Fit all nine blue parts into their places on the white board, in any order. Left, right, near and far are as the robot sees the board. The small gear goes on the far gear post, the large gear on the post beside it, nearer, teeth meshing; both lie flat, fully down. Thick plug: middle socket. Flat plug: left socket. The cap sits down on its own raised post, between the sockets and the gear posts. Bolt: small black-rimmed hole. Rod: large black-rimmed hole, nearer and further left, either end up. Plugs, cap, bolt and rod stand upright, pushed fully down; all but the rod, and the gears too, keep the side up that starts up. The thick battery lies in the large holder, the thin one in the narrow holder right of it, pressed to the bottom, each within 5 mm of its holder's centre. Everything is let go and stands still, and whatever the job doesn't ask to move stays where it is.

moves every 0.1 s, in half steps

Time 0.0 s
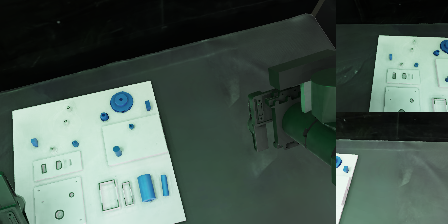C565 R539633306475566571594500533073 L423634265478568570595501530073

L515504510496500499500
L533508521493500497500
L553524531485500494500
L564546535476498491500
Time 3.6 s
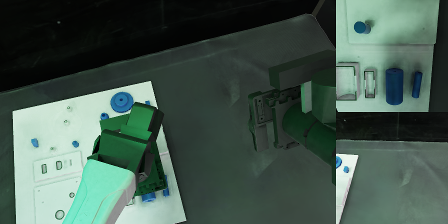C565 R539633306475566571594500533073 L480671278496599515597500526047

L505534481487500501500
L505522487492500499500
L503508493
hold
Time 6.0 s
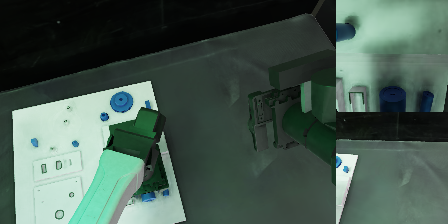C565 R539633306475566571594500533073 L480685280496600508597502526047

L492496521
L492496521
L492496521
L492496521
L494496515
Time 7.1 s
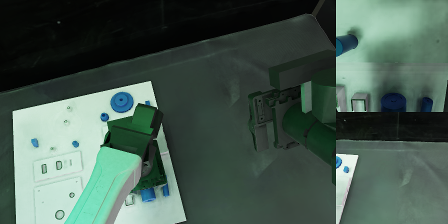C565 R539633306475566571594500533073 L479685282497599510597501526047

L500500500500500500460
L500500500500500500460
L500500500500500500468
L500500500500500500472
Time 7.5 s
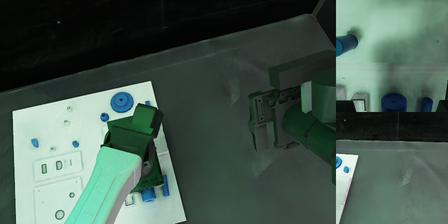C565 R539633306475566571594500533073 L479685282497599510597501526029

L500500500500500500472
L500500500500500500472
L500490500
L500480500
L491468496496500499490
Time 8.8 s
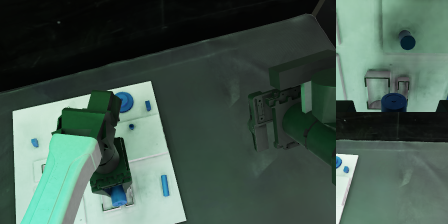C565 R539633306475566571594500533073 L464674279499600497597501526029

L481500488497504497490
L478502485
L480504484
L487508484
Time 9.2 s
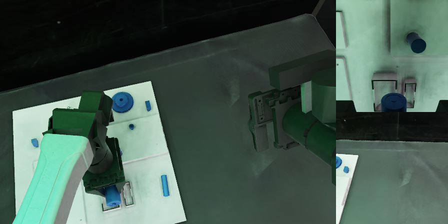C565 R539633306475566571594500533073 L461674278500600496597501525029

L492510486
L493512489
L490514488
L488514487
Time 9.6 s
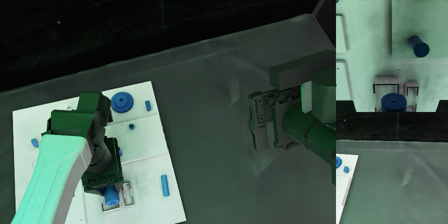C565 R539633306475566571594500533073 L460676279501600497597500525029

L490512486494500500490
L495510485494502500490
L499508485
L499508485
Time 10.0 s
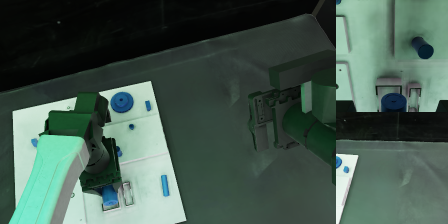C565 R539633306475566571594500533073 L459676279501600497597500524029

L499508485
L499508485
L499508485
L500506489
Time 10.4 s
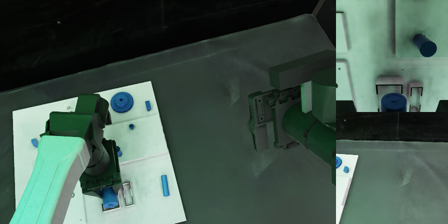C565 R539633306475566571594500533073 L459677278501600496597500524029

L500502494
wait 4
L496504500496498500490
L490510503494498500490
L490514509
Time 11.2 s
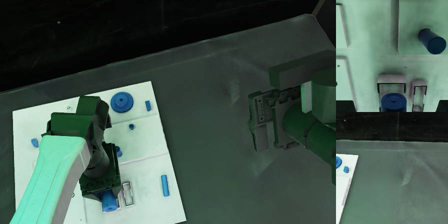C565 R539633306475566571594500533073 L458679276501600491597501524029

L492510516
L494500521
L496496522507502498490
L497498525507500498490
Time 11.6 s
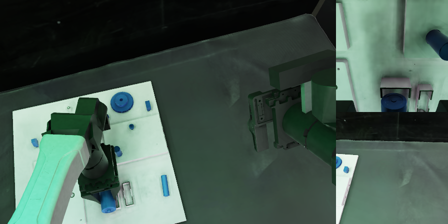C565 R539633306475566571594500533073 L458680276501599489597501524029

L496500528506500500490
L495500530508500501490
L494500528512500502490
L495502524518500504490
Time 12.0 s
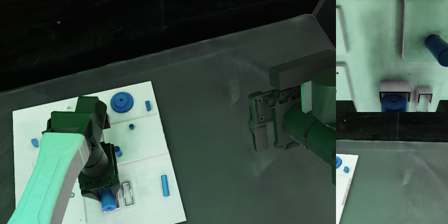C565 R539633306475566571594500533073 L458681277502599489597501524029

L496504522521500506490
L496504516523500507490
L497506514525498507490
L498508510521498508490
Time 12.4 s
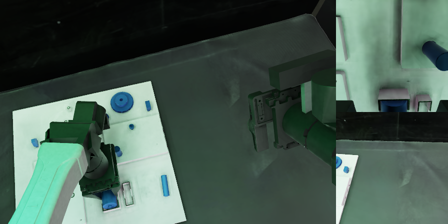C565 R539633306475566571594500533073 L457683279502600500597498524029

L499500504518498509490
L496498505512498509490
L496498505508498507490
L496498505505498508490
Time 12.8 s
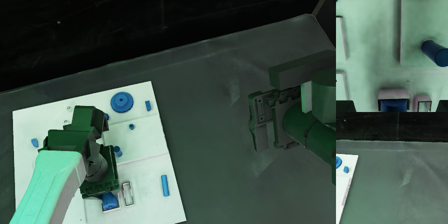C565 R539633306475566571594500533073 L457684278502600505597497524029

L496498505505498508490
L496496505505498508490
L496496505505498508490
L496496505505498508490
L496496505505498508490
L497498501503500503507
L500500500500500500500
L500500500500500500514
L500500500501500503514
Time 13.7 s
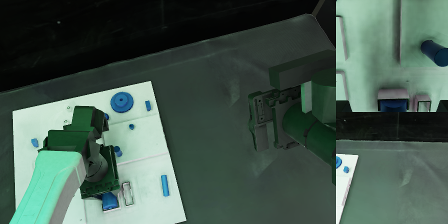C565 R539633306475566571594500533073 L458684278502600505597497524039

L500500500501500503509
hold
L499496504
L499496504
L498496506
L499488504
L499480504
L498470506
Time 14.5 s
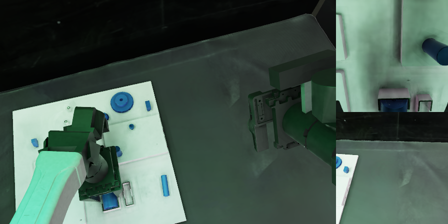C565 R539633306475566571594500533073 L458684277502600503597497524042

L500460506
L513448516506502500500
L528440523510502502500
L555444529513504500500
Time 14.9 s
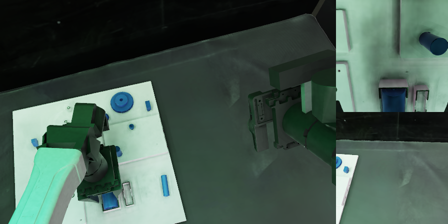C565 R539633306475566571594500533073 L459679277501600501597499523042

L579450530512506502500
L570460524510504502500
L573476521510504502500
L573490515507502503500
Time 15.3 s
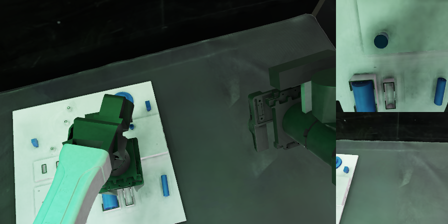C565 R539633306475566571594500533073 L471674280500600507598498518042

L572496512505502504500
L571502510
L559506507504500501500
L547508505
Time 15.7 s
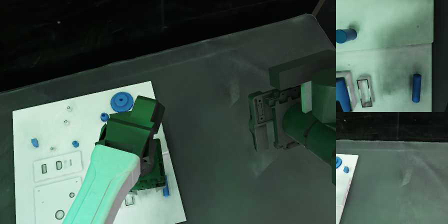C565 R539633306475566571594500533073 L481674280499600508599500515042

L542506507
L535506509504498501500
L531508509504500501486
L527506512504500500486
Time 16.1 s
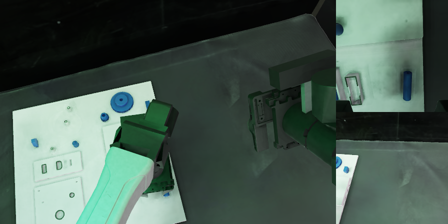C565 R539633306475566571594500533073 L485675279498600508599501515027

L525506512
L526508510503498499505
L527508508
L527508508
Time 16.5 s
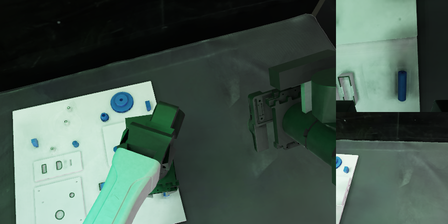C565 R539633306475566571594500533073 L488676278498600508599501515028

L520506510
L515502510
L511502511
L511502511
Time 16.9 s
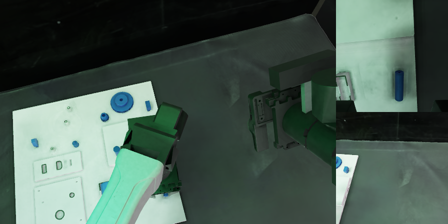C565 R539633306475566571594500533073 L489677278498600508599501515028

L511502511
L511502511
L509500510
L508498507
L504498506
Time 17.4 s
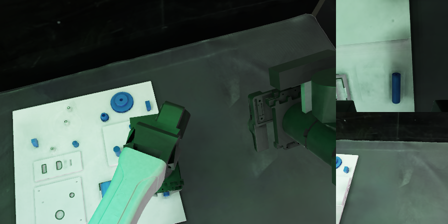C565 R539633306475566571594500533073 L490677279498600509599500516028

hold
hold
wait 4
L499514508
L498528516
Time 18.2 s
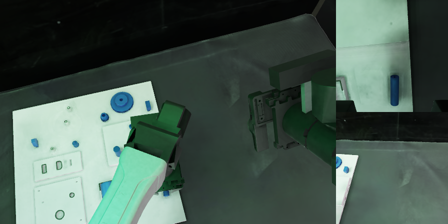C565 R539633306475566571594500533073 L490678281499599510599500516028

L496534516
L493532512
L491524512
L491518512
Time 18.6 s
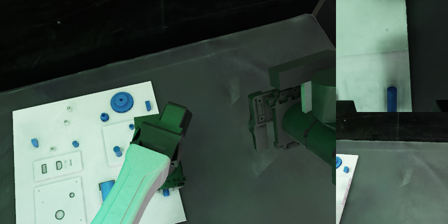C565 R539633306475566571594500533073 L491683283498600510599500516028

L491516512
L491514512
L491510507
L489510507
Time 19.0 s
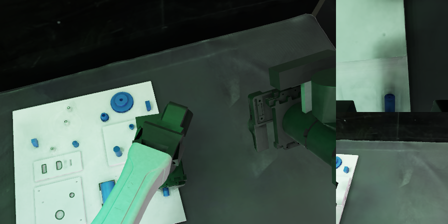C565 R539633306475566571594500533073 L491686284499600510599500516028

L488512508
L488512508
L487510506
L486504503
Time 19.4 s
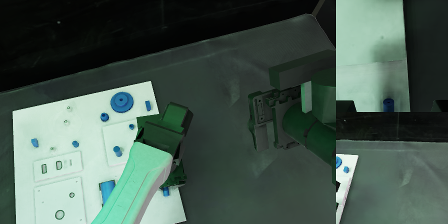C565 R539633306475566571594500533073 L492687284498600509599500515028

L487500506
L486498503
L486498503
L489500502
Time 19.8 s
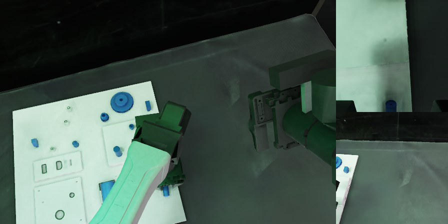C565 R539633306475566571594500533073 L490687285498600510599500515028

L493500502
hold
hold
hold
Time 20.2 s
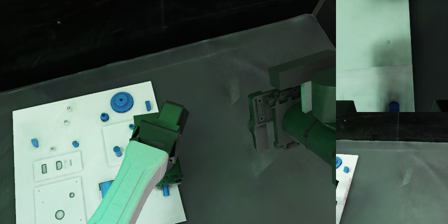C565 R539633306475566571594500533073 L490687285498600510599500515028

L501500498500500500472
L501500498500500500472
L501500498500500500487
L501500498500500500490
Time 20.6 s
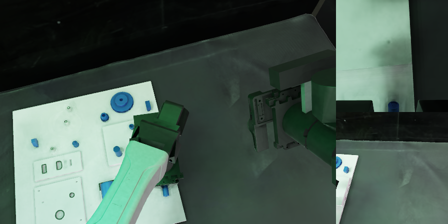C565 R539633306475566571594500533073 L490687285498600510599500515011

L501500498500500500490
L501500498500500500490
L501490498
L501482498
L482468491496496500490
L464454487490494498490
L442450484487490495490
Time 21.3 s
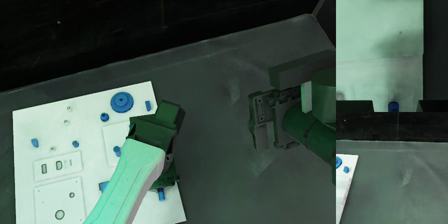C565 R539633306475566571594500533073 L486685282496600503598503517011

L432450487488488493490
L440454484486490491490
L467456492495494490490
L481462495500498489490
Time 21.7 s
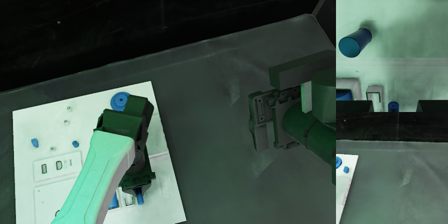C565 R539633306475566571594500533073 L475683280497600493597504524011

L482466491501500492490
L481466488501500492490
L477468487500498494490
L485468484
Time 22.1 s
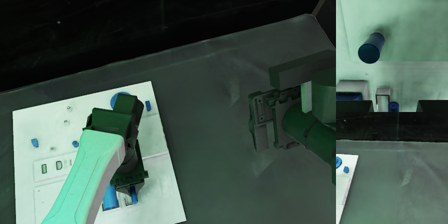C565 R539633306475566571594500533073 L471682280499600493597503525011

L492474486
L498480489
L498486493
L497484490
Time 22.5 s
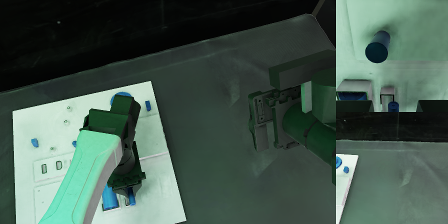C565 R539633306475565571594500533073 L470683279499600491597503524011

L496486494
L495490496
L497488497
L497488497
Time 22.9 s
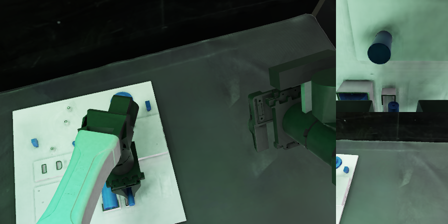C565 R539633306475565571594500533073 L470683279500600491597502524011

L497488497
L497488497
L497488497
L497490497
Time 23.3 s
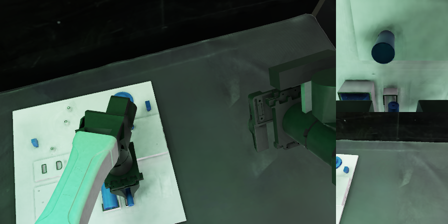C565 R539633306475565571594500533073 L469683278500600491597502525011

L500488500
L504488501
L504492501
L502496501
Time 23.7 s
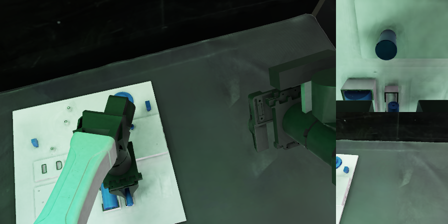C565 R539633306475565571594500533073 L469682278501600492597501525011

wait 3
L499504504
L495510507
L495512507
L493514506
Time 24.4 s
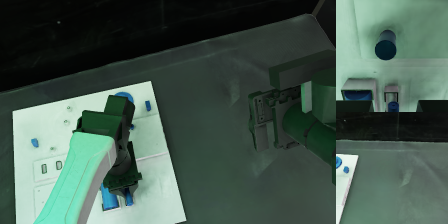C565 R539633306475565571594500533073 L469682279501600493597501524011

L493516508
L493518508
L492520510
L493520512
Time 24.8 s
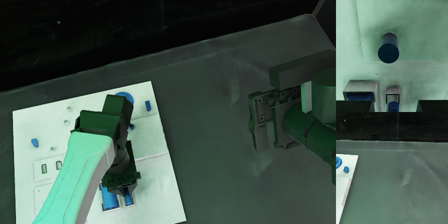C565 R539633306475565571594500533073 L468682279501600493597501524011

L494522515
L496522518502500501490
L497526514506500502490
L496530509509500504490
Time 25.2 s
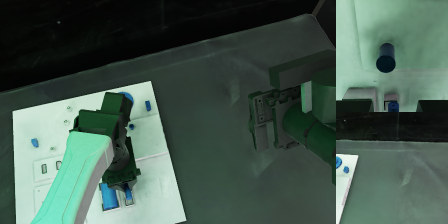C565 R539633306475565571594500533073 L469683282502600499597499524011

L496528494510498508490
L493516489512498509490
L494516487511498511490
L492518486510498512490
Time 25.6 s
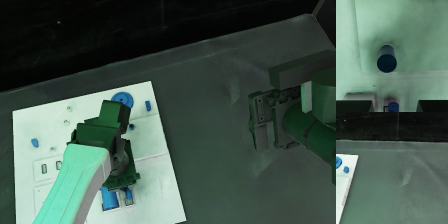C565 R539633306475565571594500533073 L468684282502600508597496524011

L494516487504498512490
L494516487498498510490
L497514492497498507490
L497514492497498507490
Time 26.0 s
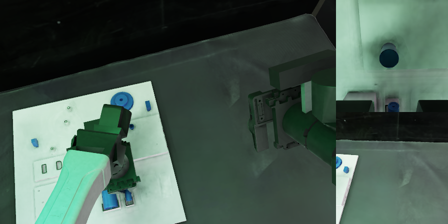C565 R539633306475565571594500533073 L468684282501599510597497524011

L497514492497498507490
L497514492497498507490
L497514492496498505490
L497514492496498505490
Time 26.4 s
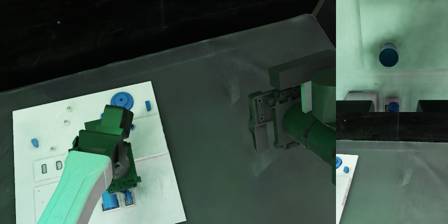C565 R539633306475565571594500533073 L468684282499599511597499524011

L497514492
L497512492
L496512494
L496512494
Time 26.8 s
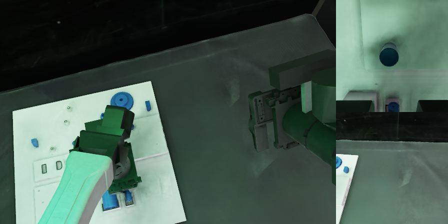C565 R539633306475565571594500533073 L468685282498599511597499525011

L496512494
L498506493
L499502491497502501490
L500502487
L500502483
L503500486496502499490
L502498488
